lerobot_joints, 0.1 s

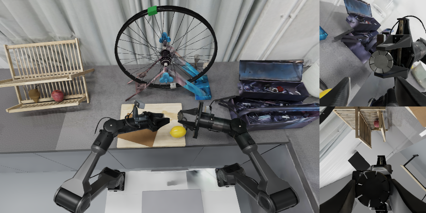R joints 15 56 -46 86 54 41, 200 -49 262, 34 93 -14, -69 14 -71, 39. L joints -24 60 -53 -76 51 43, 192 28 267, 27 -94 -22, -70 -35 62, 51. Camera -125 47 904, 51 0 -86, -3 -100 -2
{"right_j1.pos": 14.6, "right_j2.pos": 56.4, "right_j3.pos": -45.8, "right_j4.pos": 86.0, "right_j5.pos": 54.4, "right_j6.pos": 41.5, "right_grip.pos": 40, "left_j1.pos": -24.1, "left_j2.pos": 59.9, "left_j3.pos": -53.2, "left_j4.pos": -76.3, "left_j5.pos": 51.0, "left_j6.pos": 42.6, "left_grip.pos": 51}

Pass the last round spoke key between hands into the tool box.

{"right_j1.pos": 1.8, "right_j2.pos": 50.3, "right_j3.pos": -44.5, "right_j4.pos": 81.4, "right_j5.pos": 58.4, "right_j6.pos": 37.8, "right_grip.pos": 0, "left_j1.pos": -16.3, "left_j2.pos": 57.3, "left_j3.pos": -52.7, "left_j4.pos": -75.5, "left_j5.pos": 59.5, "left_j6.pos": 41.2, "left_grip.pos": 51}
